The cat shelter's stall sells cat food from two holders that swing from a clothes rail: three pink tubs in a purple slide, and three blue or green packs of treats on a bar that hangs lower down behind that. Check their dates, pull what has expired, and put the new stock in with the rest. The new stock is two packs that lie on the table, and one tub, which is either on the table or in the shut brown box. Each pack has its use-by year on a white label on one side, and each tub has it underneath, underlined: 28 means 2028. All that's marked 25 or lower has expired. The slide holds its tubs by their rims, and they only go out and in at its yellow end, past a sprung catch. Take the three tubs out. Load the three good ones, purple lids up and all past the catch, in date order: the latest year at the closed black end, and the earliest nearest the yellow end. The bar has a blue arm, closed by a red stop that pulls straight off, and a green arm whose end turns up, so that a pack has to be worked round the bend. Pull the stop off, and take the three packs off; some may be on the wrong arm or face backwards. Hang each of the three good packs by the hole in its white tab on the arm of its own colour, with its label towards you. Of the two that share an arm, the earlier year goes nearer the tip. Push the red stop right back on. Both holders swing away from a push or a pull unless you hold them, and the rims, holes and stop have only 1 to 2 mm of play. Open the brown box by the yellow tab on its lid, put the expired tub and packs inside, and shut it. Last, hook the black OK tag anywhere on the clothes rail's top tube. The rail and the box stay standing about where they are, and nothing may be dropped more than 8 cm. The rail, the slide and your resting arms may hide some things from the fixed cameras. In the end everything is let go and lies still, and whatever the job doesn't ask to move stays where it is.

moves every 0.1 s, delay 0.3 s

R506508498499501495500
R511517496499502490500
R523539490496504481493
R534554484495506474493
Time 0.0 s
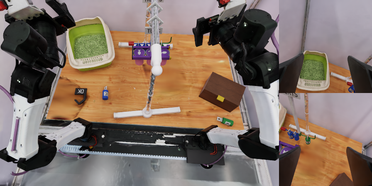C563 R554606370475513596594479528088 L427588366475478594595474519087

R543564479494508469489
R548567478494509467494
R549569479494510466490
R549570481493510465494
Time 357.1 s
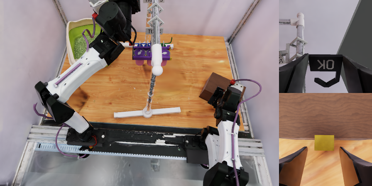C563 R605710346539560570587500451060 L490584399497470595483406470068

R488473479502500499500
R492486485
R497497487497502501500
R500502490496503501500
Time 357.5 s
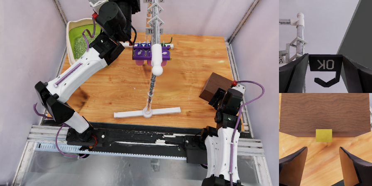C563 R602703342540556573587501451060 L490584399497470595483406470068

R500502492497502501500
R501500494
R500499495
R500498496
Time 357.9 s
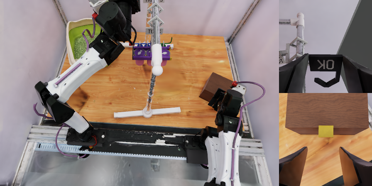C563 R601701340540556573587501451060 L490584399497470595483406470068

R500497498
R501498499
hold
hold
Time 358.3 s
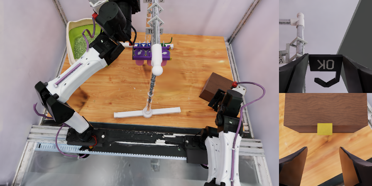C563 R601701339540557572587501450060 L490584399497470595483406470068

hold
L501499500
L502499500501501499490
L503501502502502499490
L505504503503503499490
L507510505502503499490
L508513506501503499490
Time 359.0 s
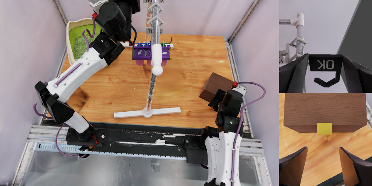C563 R601700338541557571587501450060 L490584399496469595483406469068

L505514507
L504514507
L502516507
L502516507
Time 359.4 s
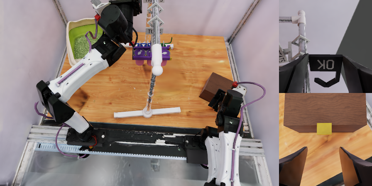C563 R601700338541557571587501450060 L493587400499469595482407469068

L502518508502501496490
L503519508502501495490
L501519508502502489490
L499517507502502483490
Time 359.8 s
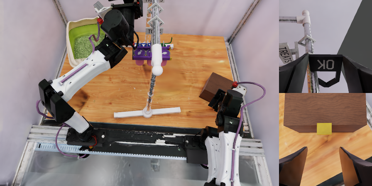C563 R601700338541557571587501450060 L493592401498468595482407469068

L497516506502503476490
L494515505502503471490
L494517506501502470490
L493517505501502470490
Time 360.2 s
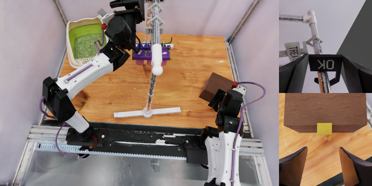C563 R601700339540557572587501450060 L494598403497468595474409468068

L495515505500501477490
L497514504500500484490
L498508502500499490490
L498504500500499493490
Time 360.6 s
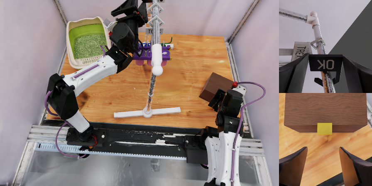C563 R601700339540557572587501451060 L493605406492469595451418470068

L498503499499499495490
L498503499499499496490
L499503499499499497490
L499503499
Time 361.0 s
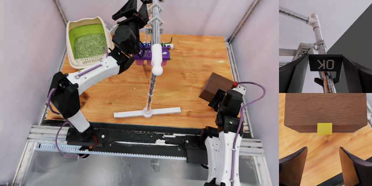C563 R601700339540557572587501451060 L493606406490470595445422469068

L499503499
L499503500
hold
hold
